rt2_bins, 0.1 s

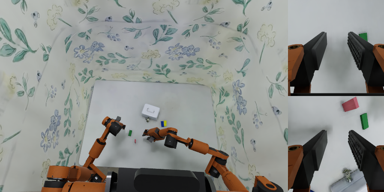R 350 58 71, 10 44 -89, 45 78 44, 33. L 413 243 83, 23 -10 -97, -30 -95 2, 33. Camera 38 51 1327, 45 3 -89, 6 -100 0

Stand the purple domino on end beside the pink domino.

0 130 123 127 110 111 155 133 128 128 128 128 128 128 133
